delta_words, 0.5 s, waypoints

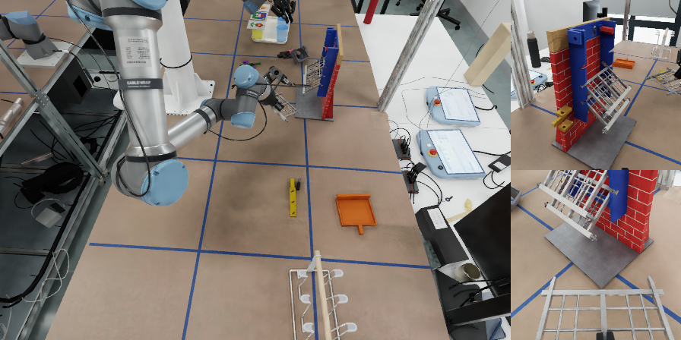R 103 799 899, 43 78 45, 64 9 -76, 6. L 175 696 1398, 36 50 -79, -91 0 -42, 21. Camera 972, 1 82 58, 100 -1 0

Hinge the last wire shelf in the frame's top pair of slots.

R right 56 up 106 away 130 tipnear 6 cw 27 tipleft 10 close 6 L right 0 close 1
